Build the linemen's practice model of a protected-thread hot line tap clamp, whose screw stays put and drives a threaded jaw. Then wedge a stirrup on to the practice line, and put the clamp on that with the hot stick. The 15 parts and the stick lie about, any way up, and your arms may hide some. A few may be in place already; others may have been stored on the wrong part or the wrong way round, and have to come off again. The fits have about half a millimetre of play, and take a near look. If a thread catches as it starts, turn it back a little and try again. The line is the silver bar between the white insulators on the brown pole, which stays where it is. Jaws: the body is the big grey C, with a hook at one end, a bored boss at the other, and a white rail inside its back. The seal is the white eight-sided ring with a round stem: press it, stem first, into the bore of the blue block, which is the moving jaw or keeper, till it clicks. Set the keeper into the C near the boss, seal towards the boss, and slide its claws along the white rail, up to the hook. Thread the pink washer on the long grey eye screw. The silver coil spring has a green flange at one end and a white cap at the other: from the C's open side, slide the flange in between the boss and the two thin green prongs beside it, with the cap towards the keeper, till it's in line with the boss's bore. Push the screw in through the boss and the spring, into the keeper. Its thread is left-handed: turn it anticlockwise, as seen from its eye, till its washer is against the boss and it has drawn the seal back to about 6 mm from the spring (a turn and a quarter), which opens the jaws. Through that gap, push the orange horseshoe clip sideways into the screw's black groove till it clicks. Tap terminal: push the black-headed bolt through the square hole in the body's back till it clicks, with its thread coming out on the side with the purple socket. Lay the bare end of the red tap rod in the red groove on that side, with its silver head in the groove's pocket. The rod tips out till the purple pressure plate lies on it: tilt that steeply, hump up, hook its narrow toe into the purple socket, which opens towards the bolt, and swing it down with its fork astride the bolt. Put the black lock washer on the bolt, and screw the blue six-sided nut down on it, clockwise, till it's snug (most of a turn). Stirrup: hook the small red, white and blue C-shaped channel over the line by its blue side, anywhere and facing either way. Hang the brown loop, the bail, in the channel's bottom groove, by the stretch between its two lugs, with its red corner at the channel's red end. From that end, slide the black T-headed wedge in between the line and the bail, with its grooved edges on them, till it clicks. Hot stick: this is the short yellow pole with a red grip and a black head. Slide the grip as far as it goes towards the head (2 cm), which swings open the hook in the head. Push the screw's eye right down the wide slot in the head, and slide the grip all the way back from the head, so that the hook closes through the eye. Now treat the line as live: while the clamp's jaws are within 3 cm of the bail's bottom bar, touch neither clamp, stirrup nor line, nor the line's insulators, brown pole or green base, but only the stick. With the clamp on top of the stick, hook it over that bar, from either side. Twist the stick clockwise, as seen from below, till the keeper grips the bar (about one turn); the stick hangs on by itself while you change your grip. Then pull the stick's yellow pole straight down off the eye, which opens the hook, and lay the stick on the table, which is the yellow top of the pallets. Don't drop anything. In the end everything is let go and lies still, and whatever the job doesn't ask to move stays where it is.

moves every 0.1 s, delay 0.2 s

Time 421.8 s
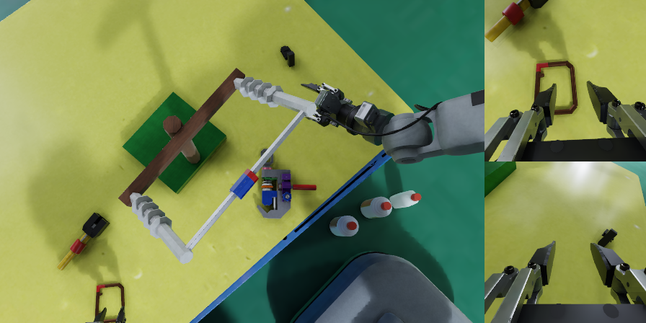C579 R529717340440557556552474582046e641611301 L418725207495586551600501509038e470611108

R499496518491513502500
R500498518491514501500
R500498518492513501500
R499498518492513501500
R501499519492514500500e487497501
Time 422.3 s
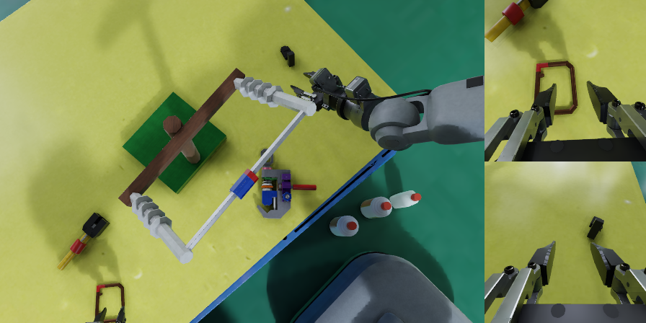C579 R530717348453566558571490569046e638610301 L418725207495586551600501509038e470611108

R499498519493513500500e484496501
R500497520494513500500
R500498521495513500500
R499499519496512500500
R500500512497508500500
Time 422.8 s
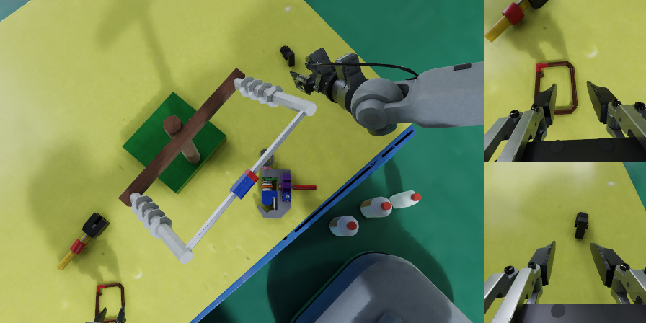C579 R531718357467575558586498551046e631610301 L418725207495586551600501509038e470611108

R500502509499504500500
R500504508499503500500
R499505507499503500500e489498500
R499504508499503500500e488497500
R500503508500503499500
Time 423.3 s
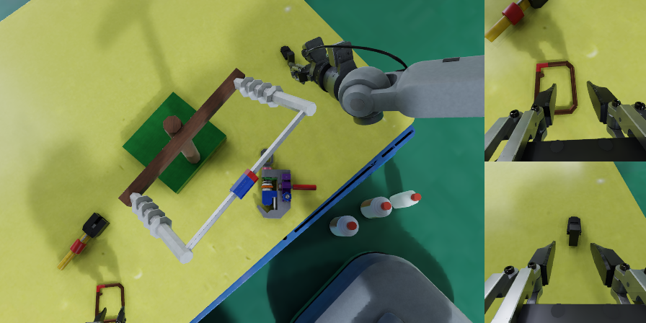C579 R531719362474577558591500541046e627611302 L418725207495586551600501509038e470611108

R501503509
R500505506499502500500
R501504503
hold
hold
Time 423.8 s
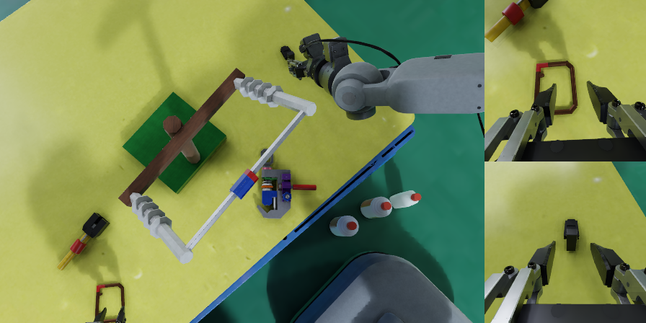C579 R530721365477578558593500537046e623611301 L418725207495586551600501509038e470611108

hold
R498503503500501500487 L503503503499499500486
R497507505500501500487 L505506505499499500486
R497509506500500500491 L505510507500500499491
R499510507 L502512507
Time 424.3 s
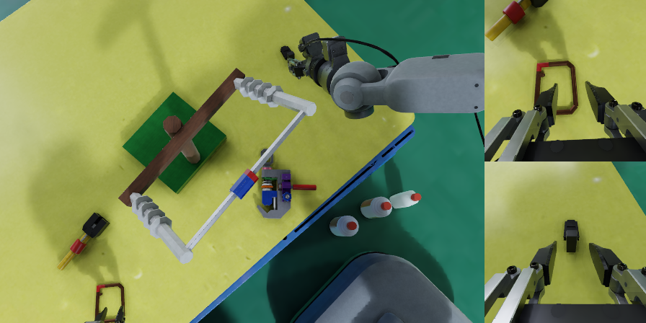C579 R530721366477578558593500536040e621612301 L419725207494586550599501510031e470611109

R499509508 L499513506
R499509508e487500499 L498512505
R499505505e488496499 L498507502
R501503506 L498506502
R500503506 L498507503
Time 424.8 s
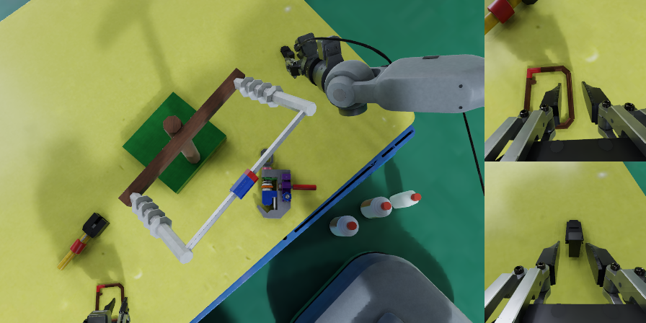C579 R528726368477579557593501537035e617614301 L420731211495586550599500510025e468613113

R500504505 L500507503
R501504503 L499505501
R501503501 L499505502
R501502500e493494499 L499506503
Re493492499 L499506503
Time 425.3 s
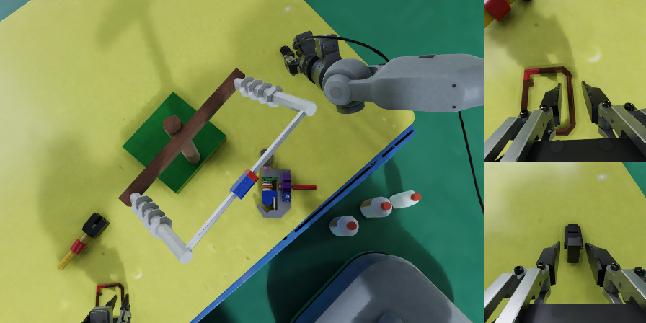C579 R528727370477578558593501536035e615614301 L420733213495586550599500510025e467614116

R502498503 L499504501
R502498502 L499501499
L499500499
hold
hold
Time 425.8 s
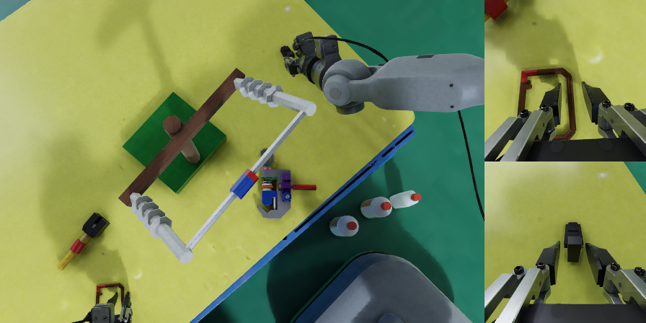C579 R528728370477578558593501537035e613613300 L420735214495586550599500510025e467615117

R501500501500501500466 L499500500500500501475
R501500501500501500466 L499500500500500501475
R501500501500500500478 L500500500500500500486
R500500501500500500485 L500500499500500500494
R500500501500500500485 L500500499500500500494
R500500501500500500485 L500500499500500500494
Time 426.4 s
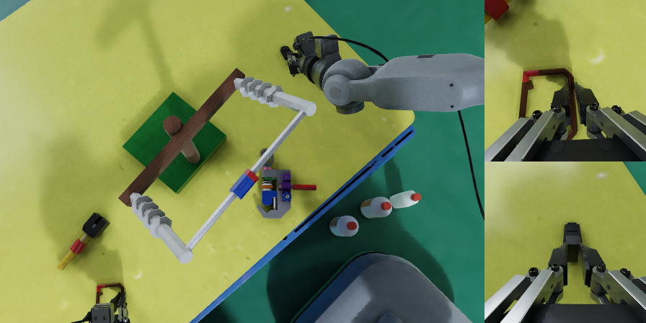C579 R528728370477578558593501536016e614612301 L419735214494586550599500510008e467615117

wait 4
R500486498501499500490 L502485502
R500471496502499500490 L504471503501501501494
R498467492508494500490 L510463515506505507494
R497472486513489500490 L518464523510508512494
R501484477512488499490 L526469526510508513494
R502485478511489500490 L526472525509507512494
R501489484507493500490 L521479520507505508494
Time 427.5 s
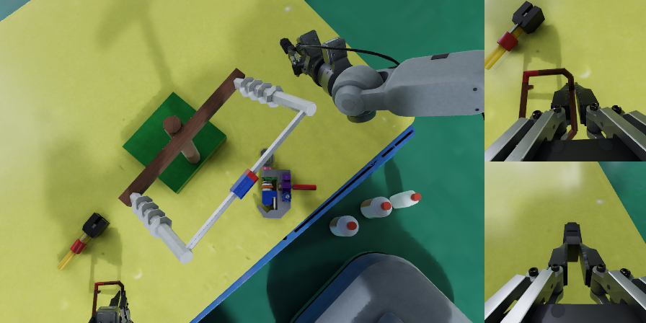C579 R527715367471570566589495545016e619605301 L424723217488581557599512504008e470611109

R501489484508493500490 L519480519506505509494
R499484484511491500490 L519477521507506512494
R502491484508493499490e509498500 L519481519506505509494
R502490485508493500490e510499500 L519482517505505509494e504504493
R500486483510491501490 L520480519506505512494e504505493
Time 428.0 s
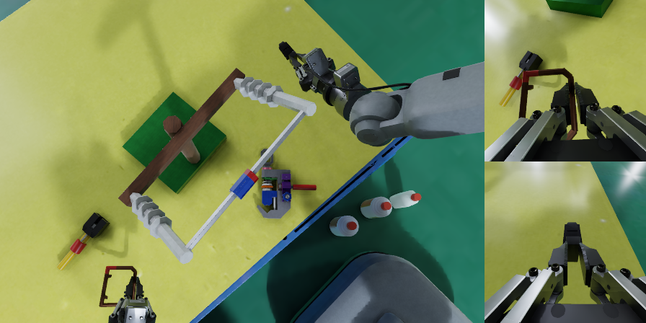C579 R527708359460557572581486557016e622601301 L433713227479571568595531497008e473610102

R501491484508493500490 L519483517506504509494
R502490485508493500490 L521483518505505509494
R500485483511491500490 L519479519506505513494
R501490485508493500490 L519483516505504509494
R501491484508493499490 L521486515504504509494
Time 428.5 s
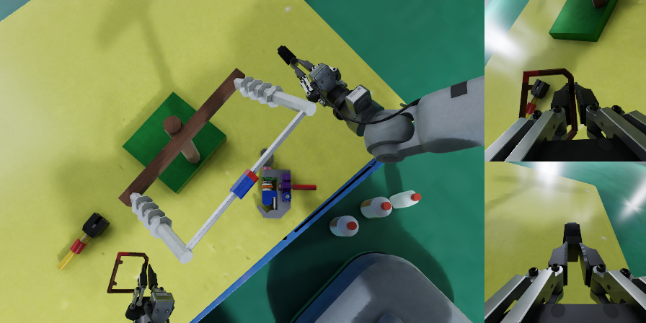C579 R526701352449543574573476564016e625600301 L441704235472559576586550493008e474612101

R499485483511491500490 L521481519504505513494
R500490485508492500490e509502500 L521486516503504509494
R501491485508493500490e512504501 L520485516504504509494
R501486484510492500490 L521482518504504513494
R500490484507493500490 L520486515503504510494
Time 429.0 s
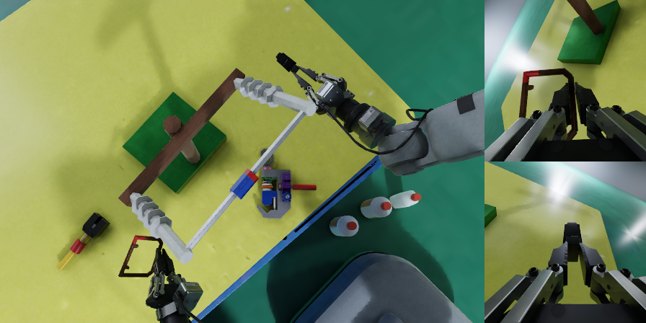C579 R526694344438531572563464569016e626598301 L450695243467547582574567492008e473613103

R502489487508493500490 L521486515503504510494
R501485484511491500490e511503500 L520482517504504513494
R503490487508494500490e513505500 L521486516503504509494e497510509
R503491487508494501490 L519486515503503509494e497511509
R499485482511491501490 L519479519505503513494
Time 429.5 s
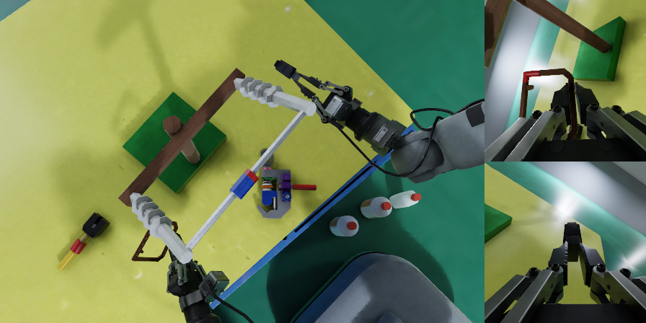C579 R525687336428518567552451570016e629598301 L460687251464534587557582492008e470615108

R502491487508494500490 L519482517504503510494
R502489488508494500490 L518484516503503510494
R500485483511491500490e514500499 L520480518504503513494
R501489488508493500490e515502499 L519485515503503509494
R502489489508494500490 L519486515503503509494
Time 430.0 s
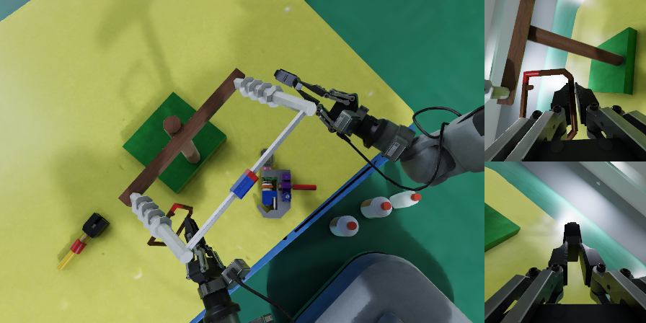C579 R524681328419507558543440567016e631599301 L468678259463520590538592495008e468619115

R499484483511491500490 L519480518504503513494
R502489488508494500490 L518484516503502510494
R502489488508494500490e513501499 L517484515503502510494
R500485483511491501490e517500498 L521479518505502513494
R501487489508494501490 L517484515504502510494
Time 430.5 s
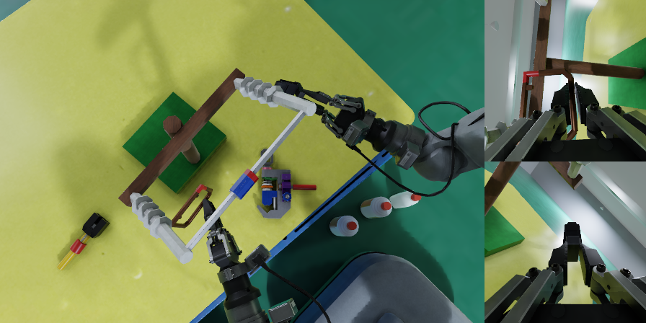C579 R524675320411498546533429561016e635598301 L477670267464509593520598499008e465622125

R500487489509494501490 L517485515503501510494
R500484484511491501490 L516480516505504512494
R502490492506495500490e513498498 L511484512503500509494e540592460
R502496501e513502498 L501495504500496503494e544599449
R500495498502499501490 L487497497500492502494e543586454
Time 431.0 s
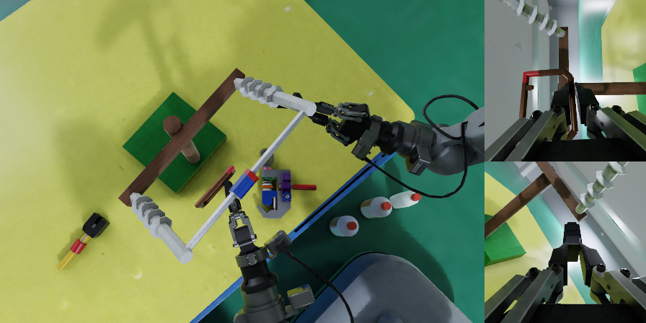C579 R524668312406491532526419553016e640597300 L489661275471494596501600506008e465626134

R499490488507494501490 L484483496501492506494e538563468
R500485484511491500490 L496471501503495506494e526541488
R501487490509494500490 L506468505505498504494
R501485488510493501490e512495497 L503483502503499501494
R501483481513489501490e514494496 L499494500
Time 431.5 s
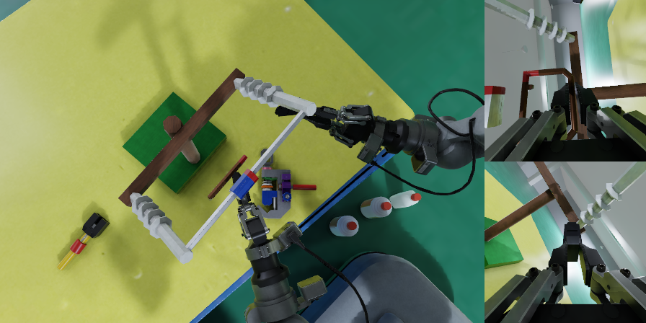C579 R524664307403488522521414546016e644595299 L491654278468490594491599507008e479654122

R500479482514489501490 L498497500e511513495
R499479481514489501490 L498497500e514517494
R500480481514489501490 L497498499
R500481481515489500490 L497497500
R500480481515489500490 L498496500e512513496
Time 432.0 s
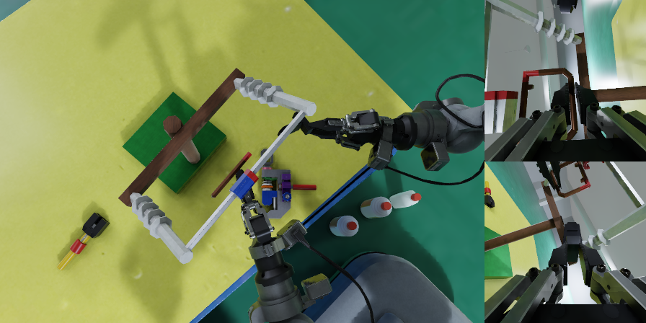C579 R524655296401484498515405528016e648591297 L492652278468489594490599508008e483659122

R499478481514489501490 L498496500e515516495
R498479482513490501490 L496498499
R498481485512491501490 L498497500
R498486489509493500490 L499496500e512512498
R495489497506496500490 L498497500e516516496
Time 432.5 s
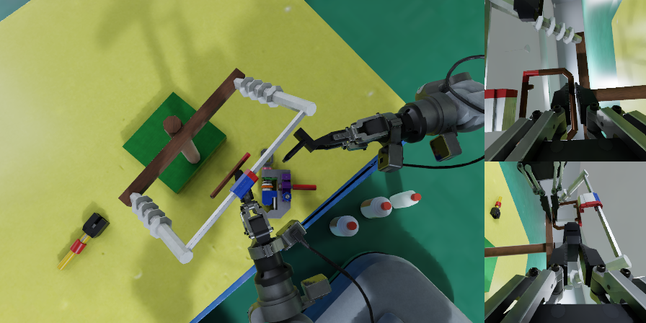C579 R523646286404487475512401505016e649583295 L492652278467489594490599508008e487664120

R494490502503497500490 L496497499
R494491503502498500490 L497497500
R494492502503498501490 L498497500e512511498
R495492501 L498497500e516514498
R495492502502499500490 L496498499
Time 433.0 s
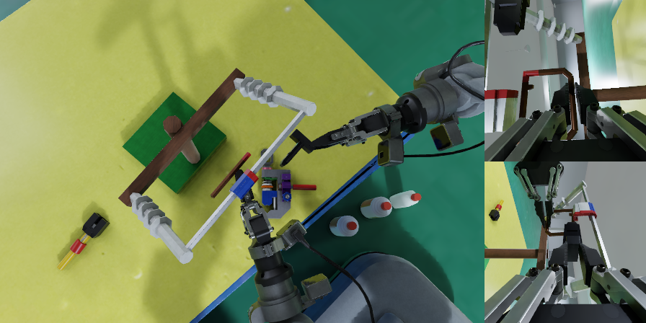C579 R521641285406490468511401498016e648578294 L492652278468489594490599508008e491668119

R495493502502499500490 L496497499
R495492502 L498497500e512510499
R497495501 L498497500e512510499
R499497500 L496498499
L497497500
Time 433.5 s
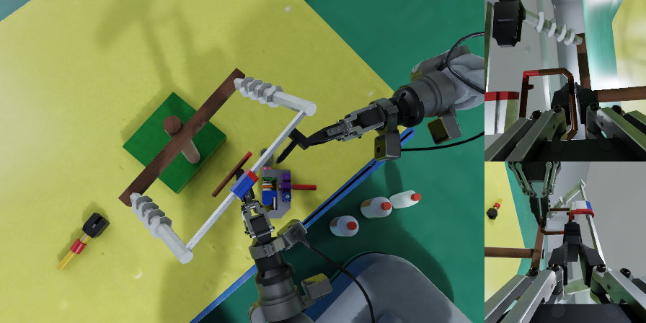C579 R519639286406491466512401496016e646577293 L492652278468489594490599508008e496672119

L498497500
L498497500
L498497500
L498497500
L498497500
L498498500
L498499500
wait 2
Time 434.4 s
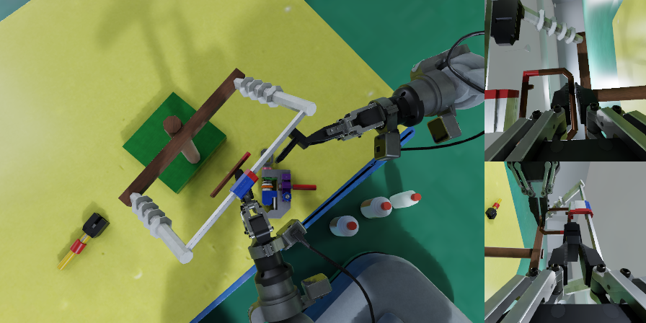C579 R519638286406490466512401495016e646577293 L492651278467489594490599509008e497673119

L500494498
L501489497499500499494
L502486497
L503483497500500499494e511509502
L506491494e519513498
L509497491
L508502493
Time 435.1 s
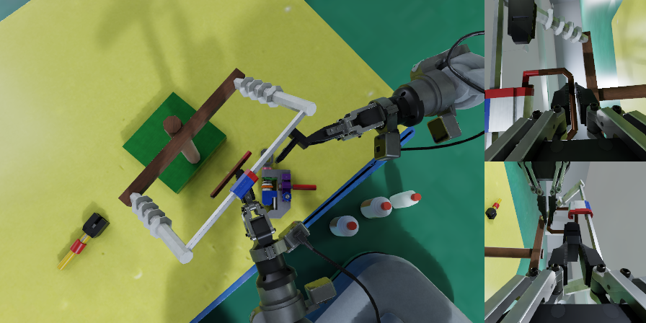C579 R519638286406490466512401495016e646577293 L492647277467490594491599507008e499674119

L506501495
L506502496e517510496
L507503496e521512496
L503504497
L500505498
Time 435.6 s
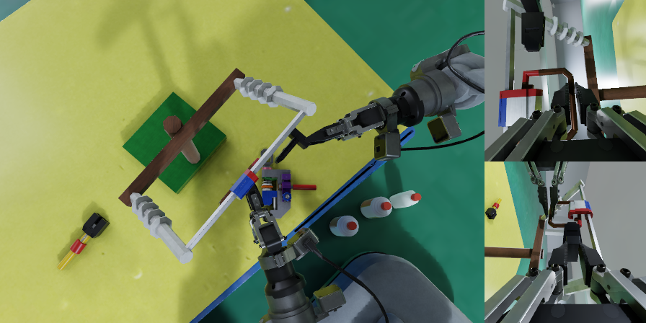C579 R519638286406490466512401495016e646577293 L496647274467490594491599507008e504677116

L500506500
L500507500e514507499
L500507500e516508499
L498508499
L498505500
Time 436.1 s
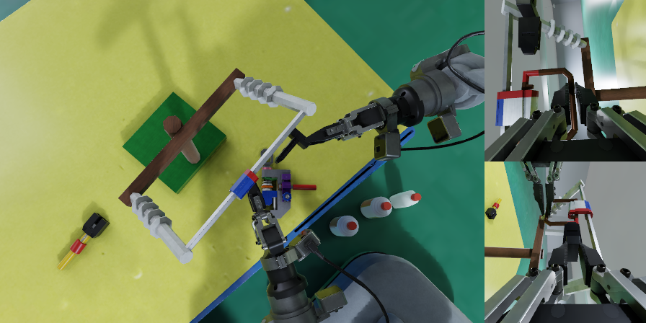C579 R519638286406490466512401495016e646577293 L497649274467490594492599508008e509680115

L500502500
hold
hold
L500500500500500500516
L500500500500500500516
L500500500500500500512
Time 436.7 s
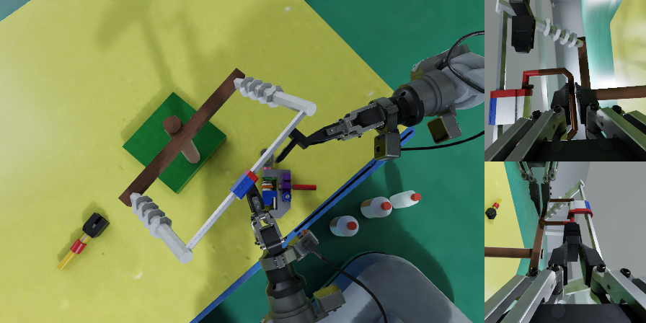C579 R519638286406490466512401495016e646577293 L496650273467490594492599507009e511681115

hold
hold
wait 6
R490493501497499496490 L505501488
R480487503493499492490 L509502477
R485488502497499496490 L506499479499504500509
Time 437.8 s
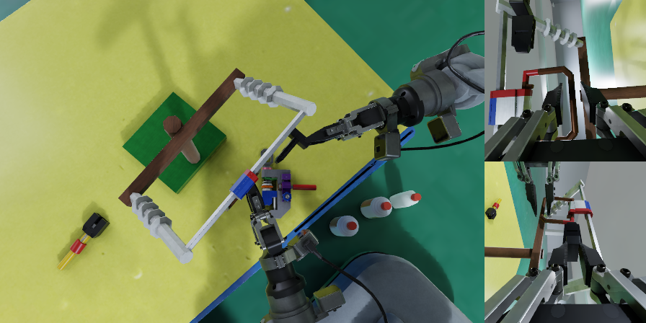C579 R518638286406491466510401497016e646576293 L496650273467490594492599507022e511680114

R496496500 L502495486498508502509e491482476
R501503501 L497490488499509503507e487479478
R501503501 L497491488499509502500
R501502501 L495486487498513503525
L493481487497517504524
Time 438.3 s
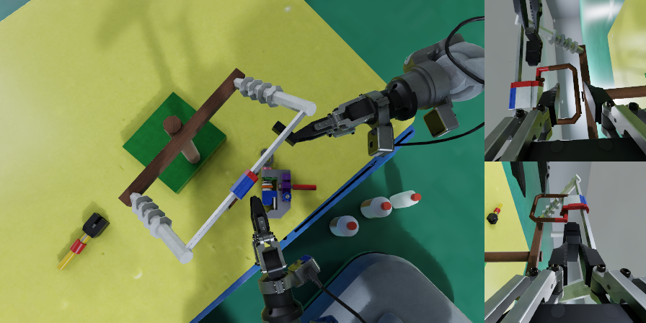C579 R513634286406494466506400501016e643572292 L499649265479492597491599507031e508672102

L487477488497515503529
L485477490498513502517
L489485494499507502510
L489488496499504500500
Re496496499 L495487495499506498500
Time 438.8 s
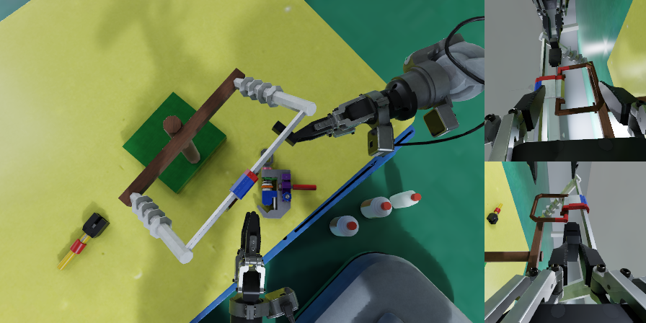C579 R514634286406494466506400501016e643572292 L497640259506496600490599505067e496655094

Re496495499 L491486495499505499500
L493492498499503499500
L494494502500502500500
L497494504
L498495505500501499500
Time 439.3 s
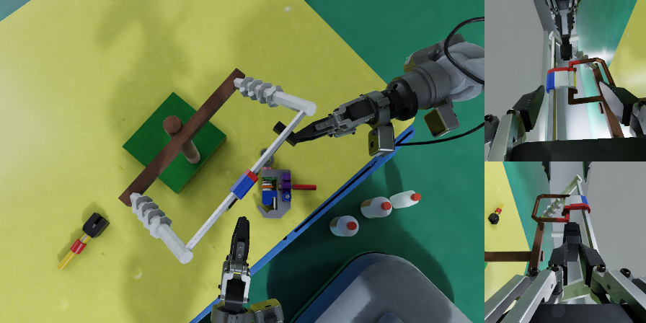C579 R514635286406494465505400501016e642572292 L494634257514497599493600504068e492649093

L500495505500502498500
L499496506
L499496506500501499500
L500498503
hold
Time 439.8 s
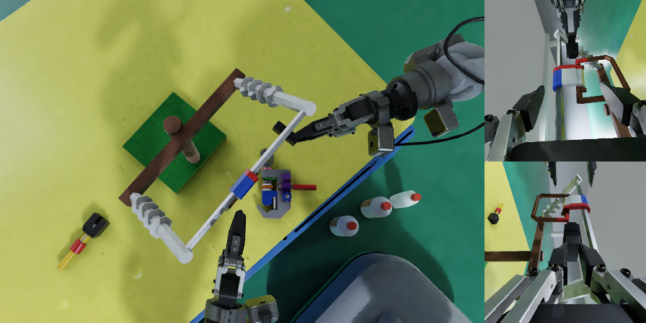C579 R514635286406494466505400501016e642571292 L493631259517496599494600505068e490651097

hold
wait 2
L501501506
L502500511500501500500
L501499514
L501499513
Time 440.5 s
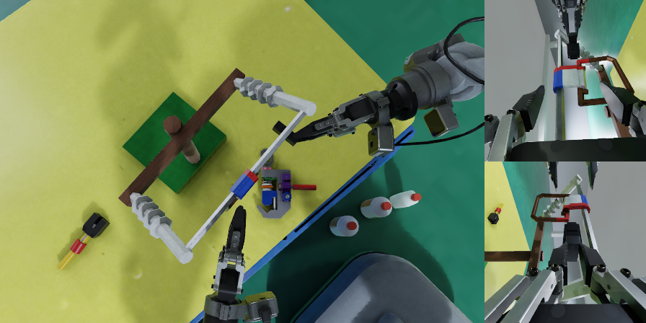C579 R514635286406494466506400501016e642571292 L494631261518496598495600505068e489652099

L501499508
L500499507
L500500508
L501500508500501500500
L500500506
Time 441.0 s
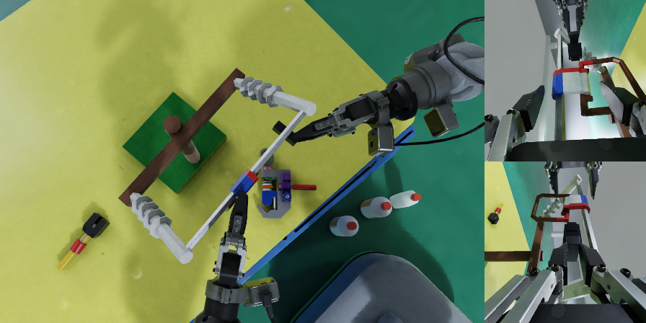C579 R514635286406494466506400501016e642571292 L494631266518496598495600505068e488656105

L500500506
L501500506
L501500506
L500500504
hold
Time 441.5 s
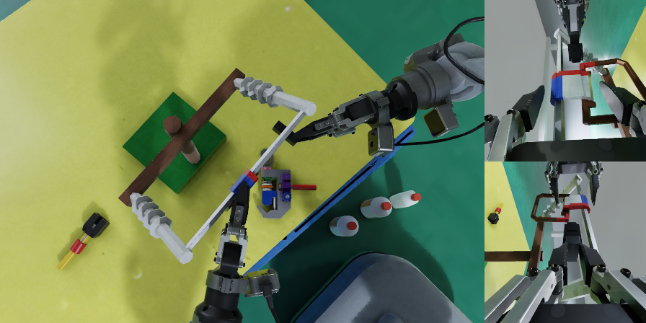C579 R514635286406494466506400501016e642571292 L495631269519496598495600505068e487658109

hold
hold
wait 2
L500500500500500500460
L500500500500500500460
L500500500500500500460
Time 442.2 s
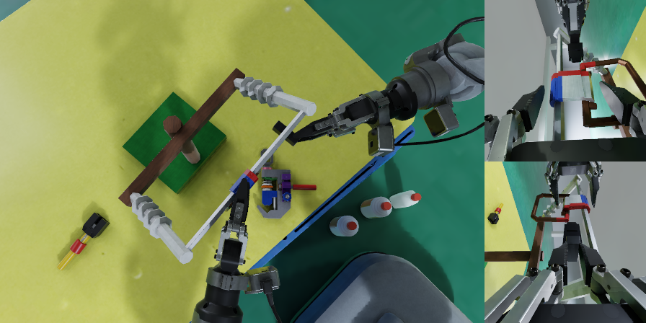C579 R514635286406494466506400501016e642571292 L495631270519496598495600505063e487659110

L500501500500500500460
L500501500500500500460
L500500500500500500460
hold
hold
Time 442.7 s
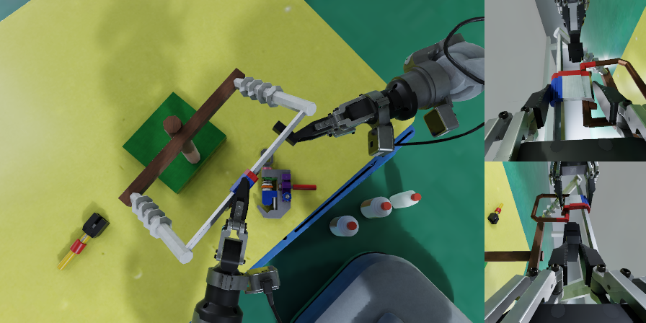C579 R514635287406494466506400501016e642571292 L495631270519496598495600505052e487659110

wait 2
R499498499
R499496499501500501490
R499495498
R499495496501499502490
R497496494
R494499491
R494500490
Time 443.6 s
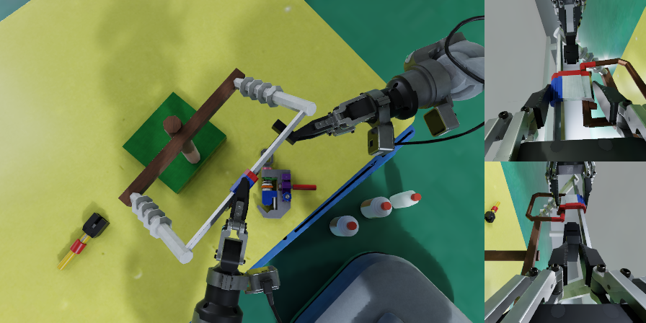C579 R513633286406493466508400500016e642571292 L495631270519496598495600505052e487659110

R495500490
R496500493
R495500492
R495501492
R495500492
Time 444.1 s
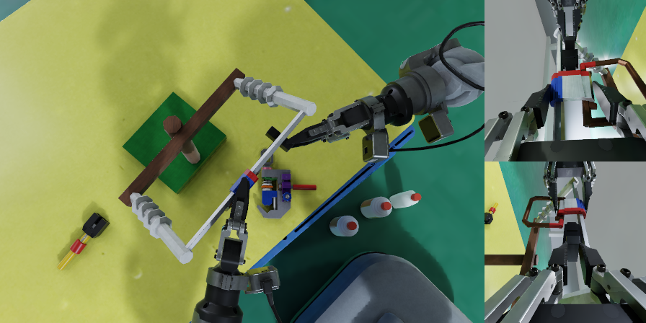C579 R511632283406493466508400499016e640570292 L495631270519496598495600505052e487659110

R497500495
R499500496
R500501498
R500501498
hold
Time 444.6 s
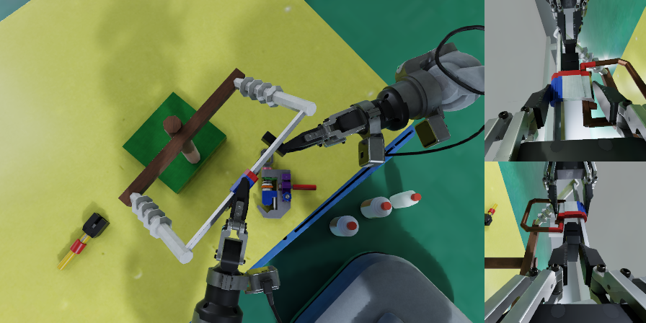C579 R509632281407493465508400500016e639570292 L495631270519496598495600505052e487659110

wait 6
R497500496
R494499492
R493499490
R493499490
R493500491
R494500492
R495500494
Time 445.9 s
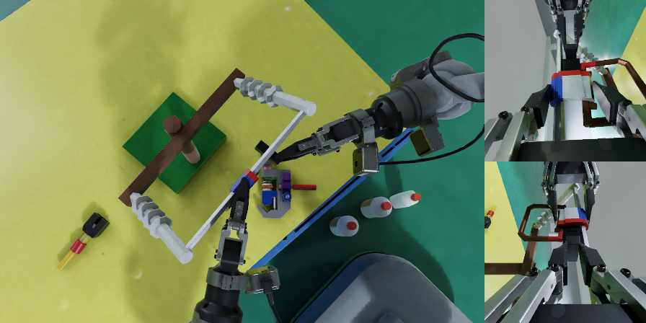C579 R506632278406493465508400500016e637570292 L495631270519496598495600505052e487659110

R495500494
R495500493501500499490
R496500493
R497500494
R499500497
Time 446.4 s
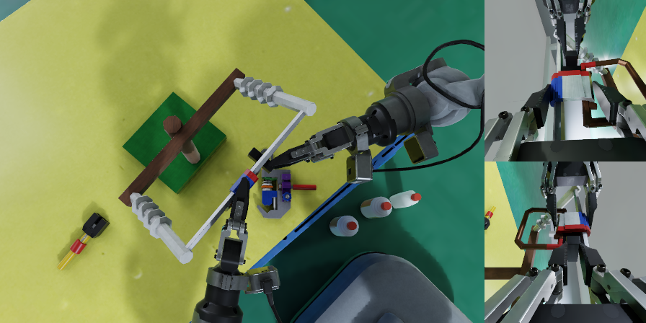C579 R504632275406493466508400499016e634569292 L495631270519496598495600505052e487659110

R500500498
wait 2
R499500497
R497500496
R496500494
R496500494
R496500495
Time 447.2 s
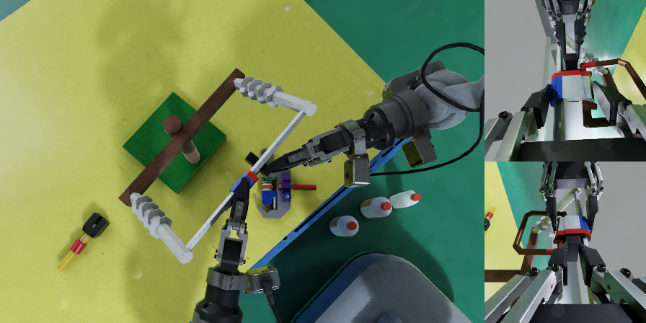C579 R502632273406494466507400499016e633569292 L495631270519496598495600505052e487659110

R496500494
R495500493
R495500493
R496500494
R497500495
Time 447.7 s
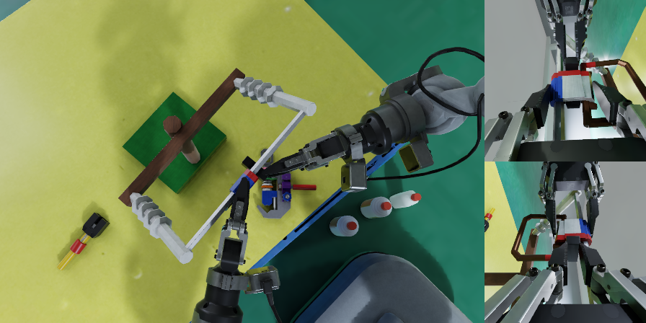C579 R501632272406493466507400499016e632568292 L495631270519496598495600505052e487659110

R497500495
R497500495
R497500496
R497500496
R497500496
R497500496
R497500496
R497500496
R497500496
R497500496
R497500496
R498500497
R500500499501498501490
R501500501
R502501503
R502500502
R502500502
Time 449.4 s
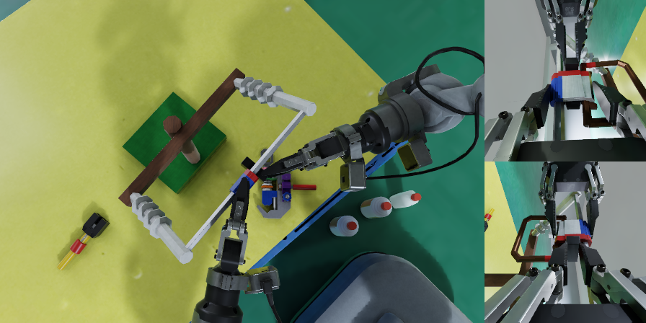C579 R501632272407493465508400498016e632569292 L495631270519496598495600505052e487659110

R501501502
R501501502
R502500502
R501500502
R501501502
R501501502
R501500501
R501500501
R501501502
R501501502
R501500502
R501500501
R500501500
R500501500500500501514 L500500500500500500516
R500500500500500501510 L500500500500500500516
R500500500500500500507 L500500500500500500513
hold
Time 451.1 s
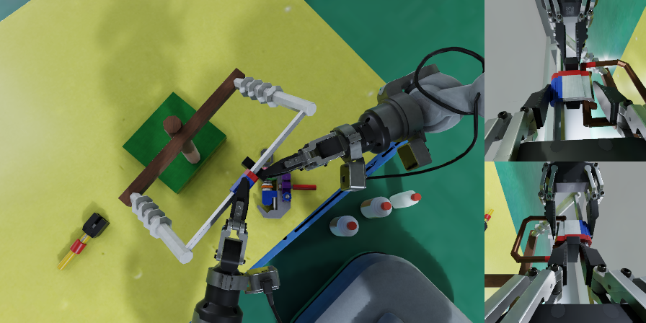C579 R501632271407492464509400499021e632569292 L495631270519496598495600505057e487659109

hold
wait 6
L497501485
L495501470
L496500477
L506500479496497499506
